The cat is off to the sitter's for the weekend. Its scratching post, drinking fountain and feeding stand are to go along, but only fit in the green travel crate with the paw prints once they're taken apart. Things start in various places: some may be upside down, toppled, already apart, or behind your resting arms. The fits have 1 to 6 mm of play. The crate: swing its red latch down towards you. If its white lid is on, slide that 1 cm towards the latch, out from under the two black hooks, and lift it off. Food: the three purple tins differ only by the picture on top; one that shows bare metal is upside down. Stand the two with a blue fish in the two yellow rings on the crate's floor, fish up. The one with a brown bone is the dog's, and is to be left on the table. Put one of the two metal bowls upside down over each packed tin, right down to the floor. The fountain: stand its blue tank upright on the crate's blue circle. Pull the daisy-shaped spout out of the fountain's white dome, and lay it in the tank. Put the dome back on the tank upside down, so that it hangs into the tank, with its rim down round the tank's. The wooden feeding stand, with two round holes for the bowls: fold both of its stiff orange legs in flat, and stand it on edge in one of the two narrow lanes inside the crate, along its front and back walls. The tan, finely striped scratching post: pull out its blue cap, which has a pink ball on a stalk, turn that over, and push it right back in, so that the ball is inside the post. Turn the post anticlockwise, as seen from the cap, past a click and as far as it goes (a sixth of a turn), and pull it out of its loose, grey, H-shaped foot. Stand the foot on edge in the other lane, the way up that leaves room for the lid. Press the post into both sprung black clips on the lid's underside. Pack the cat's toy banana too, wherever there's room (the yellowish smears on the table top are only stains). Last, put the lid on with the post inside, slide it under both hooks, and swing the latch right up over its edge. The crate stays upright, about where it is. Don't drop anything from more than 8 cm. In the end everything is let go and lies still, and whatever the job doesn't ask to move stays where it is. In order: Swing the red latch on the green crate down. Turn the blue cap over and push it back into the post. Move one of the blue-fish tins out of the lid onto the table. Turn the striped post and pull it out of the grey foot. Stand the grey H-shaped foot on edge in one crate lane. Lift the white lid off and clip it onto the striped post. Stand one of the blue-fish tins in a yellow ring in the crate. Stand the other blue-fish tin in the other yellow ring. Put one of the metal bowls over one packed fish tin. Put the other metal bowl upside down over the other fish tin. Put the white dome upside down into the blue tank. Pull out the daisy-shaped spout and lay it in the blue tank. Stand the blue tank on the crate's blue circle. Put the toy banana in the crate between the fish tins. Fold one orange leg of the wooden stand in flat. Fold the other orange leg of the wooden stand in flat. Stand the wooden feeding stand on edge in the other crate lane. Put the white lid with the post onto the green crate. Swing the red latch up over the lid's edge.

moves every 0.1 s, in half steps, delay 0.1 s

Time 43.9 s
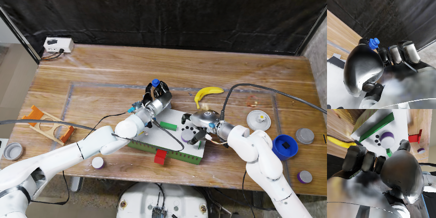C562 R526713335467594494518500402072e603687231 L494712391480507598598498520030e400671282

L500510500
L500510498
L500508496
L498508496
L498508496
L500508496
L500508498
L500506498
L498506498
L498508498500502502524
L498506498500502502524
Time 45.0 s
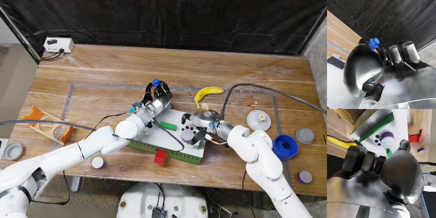C562 R526713335467594494518500402072e603687231 L495712391480506598598497520030e400671282

L498506498498500502521
L498494504
L500486506
L500486506
L500488504
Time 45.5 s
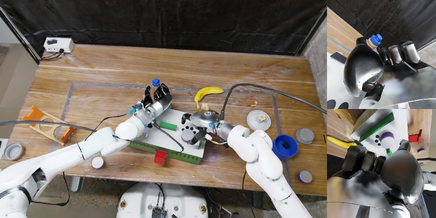C562 R526713335467594494518500402072e603687231 L494715391480508598598499520047e400671282

R504516506 L505486482
R509530509 L508484465
R509534509 L509488459
R506530504 L508496465
R502526502 L503502480
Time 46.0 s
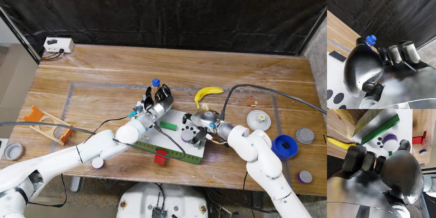C562 R527718337467594494518501402072e603687231 L496711385480506598598498520047e398670281

R500524498 L501506490
R498522496 L498508496
R500520498 L498508496
R500520498 L500508496
R500518498 L500508496
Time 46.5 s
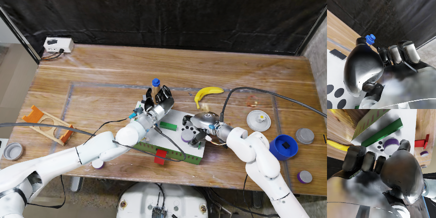C562 R528723338467594495518501402072e603688230 L496711384480507598598498520047e397670280

R498518496 L500506496
R498512498 L500504498
R500506498
R500502498498500500460
R500502498498500500460
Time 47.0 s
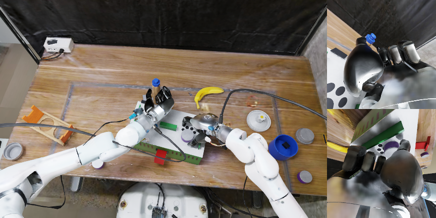C562 R527725337467594494518500402051e602688230 L496711384481507598598499520047e397670280

R500502500500500500460
R500502500500500500460
R500502500500500500460
R500502498500500500460
hold
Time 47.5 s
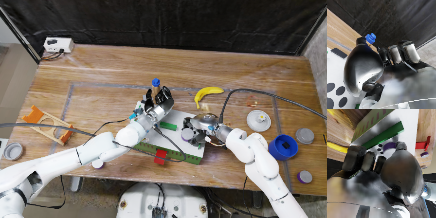C562 R527725337467594494518500402048e602688230 L496711384481507598598499520047e398671280

hold
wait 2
R502470498 L509510487492492497506
R504440498 L518520473486482495506
R504434504 L530512470488486495500
R534454506504496500490 L532506472488488495507
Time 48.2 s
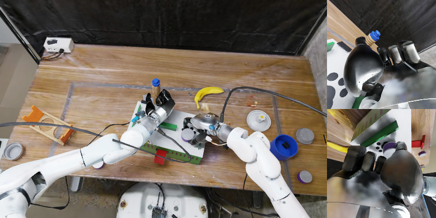C562 R527718336466594493518499402048e604687230 L497715380472515595596499528052e401673281

R562476496502494500490 L524508476486484495506
R580486494500496498490 L528508476488484495500
R582494492500496498490 L516508499492490497500
R582498490500494500490 L502510524496496496500
R584500490500496500490 L487510539498496498500
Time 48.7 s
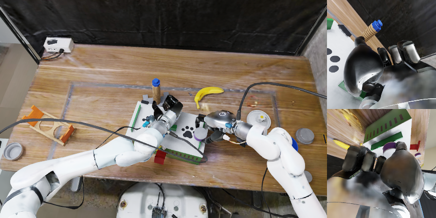C562 R543715333467594490526500404048e609681227 L500720377463525589592501538057e407676283

R558498496 L490502529
R556500496500498498490e519474491 L501494514
R563502490500492500490e522470494 L504490506
R580504492500494498490 L506490504
R576520495500494498490 L504490504
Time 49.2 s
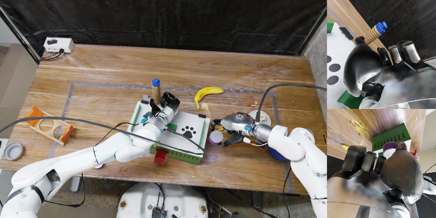C562 R558716330468594488531499405048e613676224 L498722381461526588592501540057e408676283

R568532495500494500490 L504490504
R554532498500496500490 L504492504
R538540499500494500490 L502496502
R528554500500492500490
R528562502498494500490
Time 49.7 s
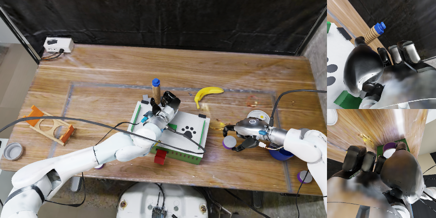C562 R570727328470594485538498408048e614675226 L499720381462526589592500540057e408676283

R520562505500496502490
R517560507502496502490
R512556505500496502490
R509536507
R503526510
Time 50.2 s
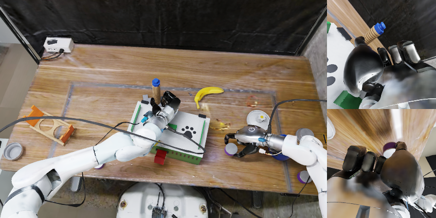C562 R574743327470594483542497409048e611678231 L499720381462526589592500540057e408676283

R499524510
R498524506
R498518506502498502490
R498512506
R499510508
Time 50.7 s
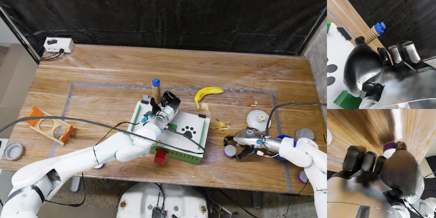C562 R575749327470594483543497410048e609680234 L499720381462526589592500540057e408676283

R499508508
R498508506e503494508
R498508506e505492508
R502508504
R504500506
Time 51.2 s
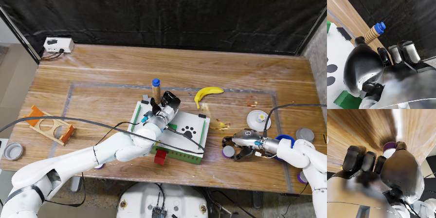C562 R574753327470594483543498410048e609680235 L499720381462526589592500540057e408676283

R502494506
R500494506
R500494506
R500494506
R500496504
R500496502
hold
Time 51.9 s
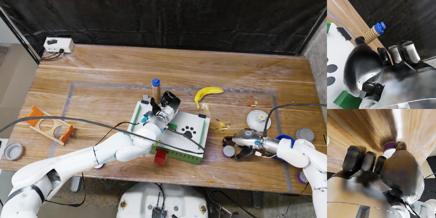C562 R574752328470594484543498410048e609680236 L499720381462526589592500540057e408676283

hold
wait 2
R500506500
R498512498
R498516498
R494516498
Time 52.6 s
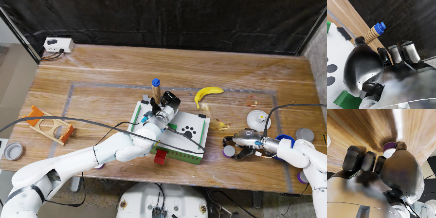C562 R575754328470594484543498410048e609680236 L499720381462526589592500540057e408676283

R496510500
R496504500
hold
hold
hold
R498502500500500502527
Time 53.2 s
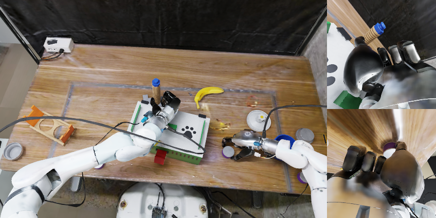C562 R574755328470594484543498410048e608681236 L499720381462526589592500540057e408676283

R498500500500500500527
R500500500500500500521
R500500500500500500505
hold
hold
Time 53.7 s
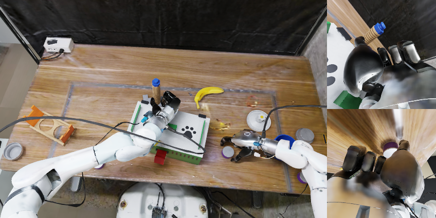C562 R574755328469594484543499410068e608680236 L499720381462526589592500540057e408676284

hold
R500476500 L493504519
R500458500 L488508533500502500500
R502452500 L483506539
R506474498 L488500525
R504480496 L489500521500500500500
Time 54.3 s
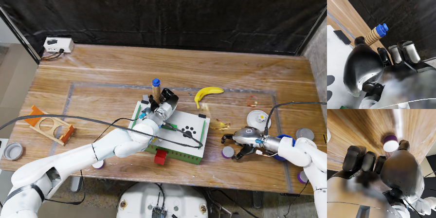C562 R574747328469594484543499410068e610679234 L497722386462526589592500539057e408675284

R502478498 L491502519
R502476500 L489502521500502502500
R504480500 L491502517
R504484498 L491502515
R502484498 L491504515
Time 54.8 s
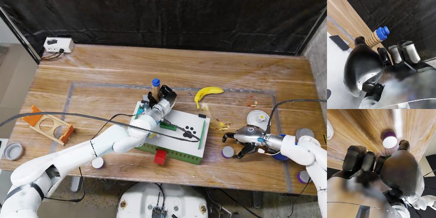C562 R574743328469594484543499410068e611677233 L496723390464526590593500537057e408674285

R502484500 L491502515
R502484500 L493502513
R502490500 L497500508
R502496500 L498500504
hold
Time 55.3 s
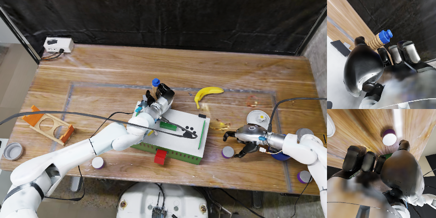C562 R574740328469594484543499410068e612676232 L494723392464526589593501537057e408674285

L502498502500502500460
L502498502500502500460
L500498502500500500465
L498500500500500500472
L498500500500500500472
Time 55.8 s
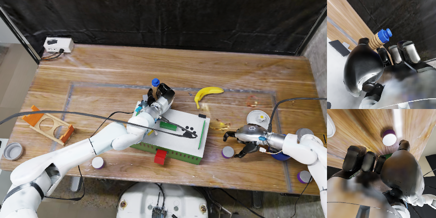C562 R574740328469594484543499410068e612676233 L494723392464526590593501537033e407673286

L500500500500500500472
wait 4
R473464514498496498500 L500462500502502498490
R444430530498492498500 L500424500
R425406541500490498494 L500392506512510493490
R425408541500490498494 L499382510519520489490
R425408541500488498495 L494392502521524487490
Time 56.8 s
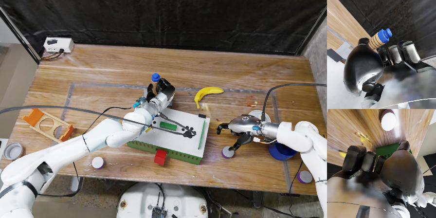C562 R562725334472594480546495412065e612674239 L495707392473523594596495529033e402668285

R425406543500488496500 L490398499523526484490
R423404545502490498500 L491410483523526484490
R421400548502490498500 L486426471523526484490
R433416541502490498494 L487456457517522487490
R440426534502490500494 L485476453513518489490
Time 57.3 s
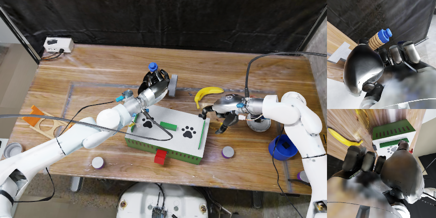C562 R546705343476594476553491416059e609671253 L494687387498506600598479504033e389663277

R448434530502492500500e490468555 L487482451513518491490
R463456521e500468536 L490490467510512495490
R469458522502496498500 L489494463508510493490
R463452523498496496500 L490490449511514491490
R450440528500494498500 L490490439513518489490
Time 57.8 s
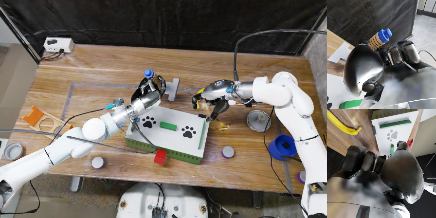C562 R537693348479594474556490418056e607665264 L492683376511496599595472488033e383662270

R461454521e493464539 L489500459508510493490
R463456521500494500494e496456536 L487502459508510495490
R465454522498494496494 L488496449512514493490
R456440529500494498500 L488494439511518491490
R463454521 L489504459506512494490
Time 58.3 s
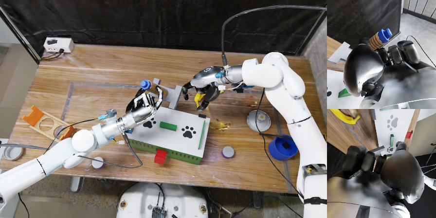C562 R527682353481594472560488421049e603658274 L490680363523485596591468473033e380662264

R470490508e499474516 L489502455508512493490
R474518498500498498500e506482504 L488494443511516491490
R479530493 L488496441511516491490
R486516497 L490504467508508495490e499514484
R492508499 L492504472506508496490e501514486
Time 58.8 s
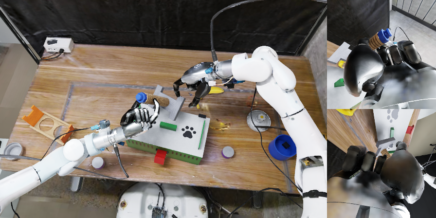C562 R522682354481594472561489421049e602654277 L488679352533475591585466460033e378662260

R496504500 L494496470506508494490
R496504500e508482501 L496492470506508494490
R496504498e508480501 L496494476506508496490
L497496480504506496490
L497498484504504496490
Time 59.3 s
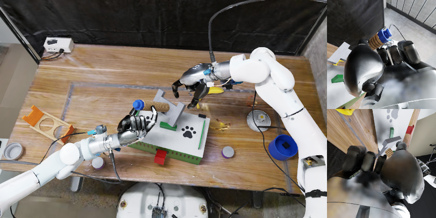C562 R521683354482594472561488422049e602653277 L487678346538469587581465453033e378664258

L499500482502504496490
L499500482502504498490
L499500482504504498490
Re506484502 L499498488
Re506484502 L500502494
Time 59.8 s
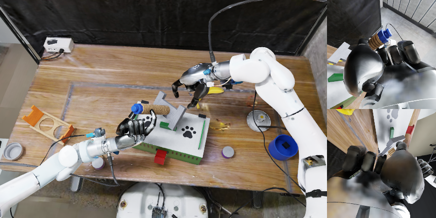C562 R520683353481594472561489422049e603652277 L486677342540466585579465449033e379665258

L502500496
hold
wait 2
R498518496500500504500
R497534492
R499542488500502502500
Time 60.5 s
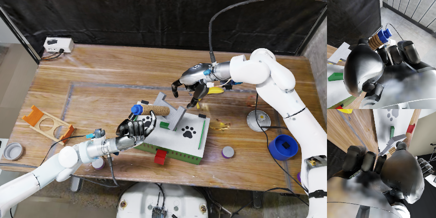C562 R520685353480594473561490421049e604652276 L486678342540466585579465449033e379665257

R499532488
R497526490
R498522494
R498520494
R498520494
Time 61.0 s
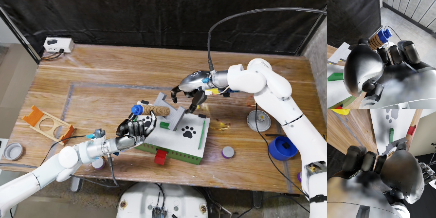C562 R520690351479594473561491421049e605655274 L486677342540466585579465449033e379665257

R498520494
R498518494
R500516496
R500512498500500502460
R500506498500500502460
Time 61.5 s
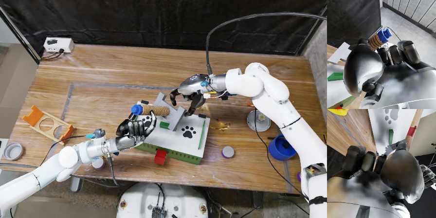C562 R519693351479594473561491421024e605656273 L486678342539466586579464450033e379665257

R502504498500502500480
R502504500500502500480
R502504500500500500480
hold
hold
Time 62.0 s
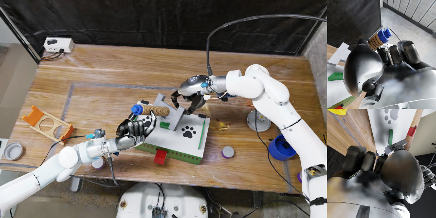C562 R519694350478594474561492421024e606656272 L486678342540466585579464450033e378665257

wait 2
L500500500494492494490
L500500500485482491490
L500500496481478489490
L500500494481478489490
L500500494483478489490
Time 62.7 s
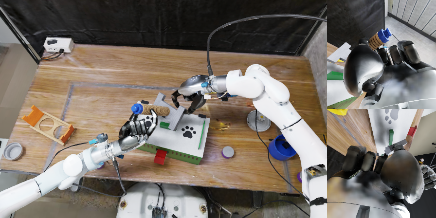C562 R519694351478594474560492421024e606656272 L486678342524474593582454466033e377665254

L502500494483478489490
L502500496481478489490
L502500496481478489490
L502498494483478489490
L502498494483478489490
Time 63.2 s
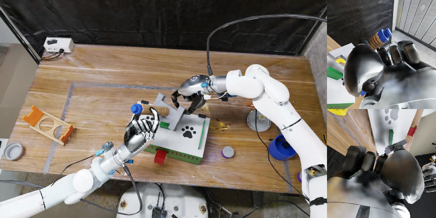C562 R519694350478594473560492421024e606656272 L486678342503487599582444491033e378668250

L504498496481478489490
L504498496481478489490e515534483
L504498496483478489490e519540483
L502498496483478489490
L504498496483478489490
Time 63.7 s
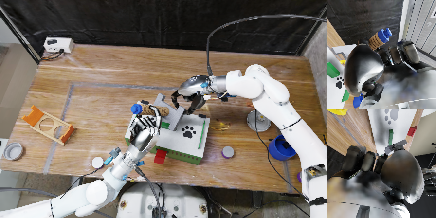C562 R519694350478594473561492421024e606656272 L486678342482504598576437516033e381674248

L504496496483478489490
L504496498489488493490
L504498498
hold
hold
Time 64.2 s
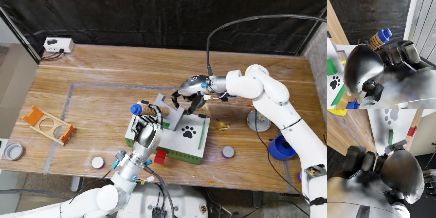C562 R519694350478594473561492421024e606656272 L486678342473513595570435529033e386680248

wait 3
L502498498498496500490
L502498498496492498490
L502500500494490494490
L502500500492488495490
L502500498492488495490
L502500498492488497490
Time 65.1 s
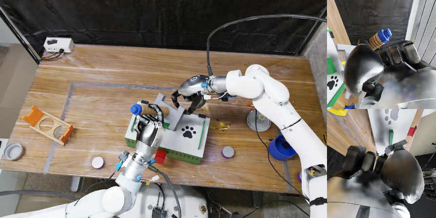C562 R519694351478594473560492421024e606656272 L486677341465519592565435538033e390685248

L504500500492490497490
L504500500492490495490
L502502500492490495490
L502500500492490495490
L500500500500500500490
